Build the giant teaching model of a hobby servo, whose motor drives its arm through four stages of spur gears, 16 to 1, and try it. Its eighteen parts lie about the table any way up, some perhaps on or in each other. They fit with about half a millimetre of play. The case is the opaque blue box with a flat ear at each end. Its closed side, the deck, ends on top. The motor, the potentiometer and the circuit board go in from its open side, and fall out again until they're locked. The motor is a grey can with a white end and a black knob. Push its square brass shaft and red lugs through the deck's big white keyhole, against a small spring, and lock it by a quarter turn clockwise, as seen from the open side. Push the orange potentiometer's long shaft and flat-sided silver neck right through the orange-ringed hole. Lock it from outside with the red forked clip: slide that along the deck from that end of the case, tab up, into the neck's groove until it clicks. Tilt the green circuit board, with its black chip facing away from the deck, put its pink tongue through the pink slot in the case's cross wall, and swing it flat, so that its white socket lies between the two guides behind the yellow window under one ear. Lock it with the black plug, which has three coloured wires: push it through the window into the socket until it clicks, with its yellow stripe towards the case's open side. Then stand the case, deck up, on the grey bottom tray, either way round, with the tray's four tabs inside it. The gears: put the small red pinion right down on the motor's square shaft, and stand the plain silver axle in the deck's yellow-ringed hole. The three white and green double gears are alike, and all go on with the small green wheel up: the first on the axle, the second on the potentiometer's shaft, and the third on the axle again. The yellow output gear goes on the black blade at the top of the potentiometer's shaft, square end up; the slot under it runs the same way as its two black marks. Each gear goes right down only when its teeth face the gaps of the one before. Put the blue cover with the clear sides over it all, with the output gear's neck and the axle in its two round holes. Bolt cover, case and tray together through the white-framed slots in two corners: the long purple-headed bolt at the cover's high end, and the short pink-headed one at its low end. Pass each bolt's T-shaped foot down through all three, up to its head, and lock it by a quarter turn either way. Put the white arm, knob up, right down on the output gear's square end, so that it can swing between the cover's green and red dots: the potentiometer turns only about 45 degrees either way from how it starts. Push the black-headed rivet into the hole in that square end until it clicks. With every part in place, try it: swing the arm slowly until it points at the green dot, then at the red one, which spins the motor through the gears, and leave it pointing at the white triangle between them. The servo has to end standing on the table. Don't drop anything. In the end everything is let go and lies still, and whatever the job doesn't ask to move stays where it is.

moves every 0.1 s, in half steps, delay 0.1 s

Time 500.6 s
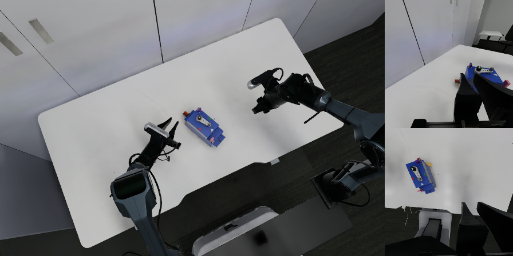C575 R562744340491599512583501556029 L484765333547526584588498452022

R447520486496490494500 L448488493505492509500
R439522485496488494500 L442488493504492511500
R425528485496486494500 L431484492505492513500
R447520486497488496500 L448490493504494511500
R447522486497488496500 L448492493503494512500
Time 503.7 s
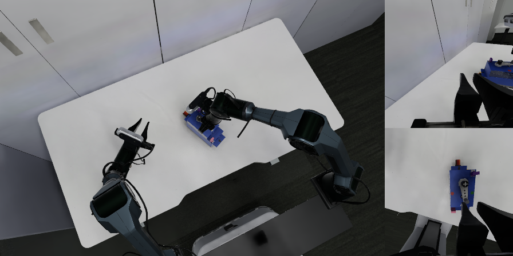C575 R521768333493599507566500576029 L460759331534526590592513462022

hold
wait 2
R500512500
R499522502
R499528502
R499524502
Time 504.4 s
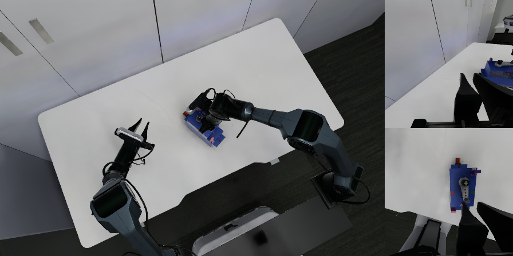C575 R521769332494600506566499576029 L460759331534526590592513462022

R496522503
R496520503
R497522501
R499524502
R499520502
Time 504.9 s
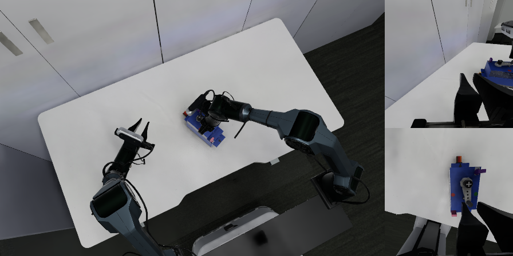C575 R521773332495600506566499576029 L460759331534526590592513462022

R499514502
R499508502
R499506502
R499506502
R499504502
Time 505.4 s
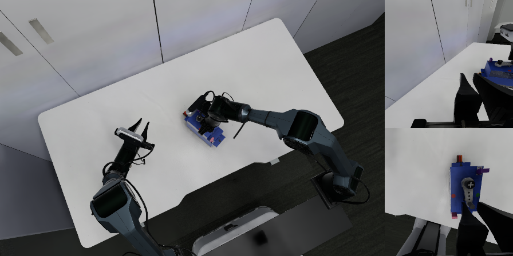C575 R521775332494600506565499576029 L460759331534526590592513462022

hold
hold
R502502501500500500476
R502500501500500500476
R502500501498500499489
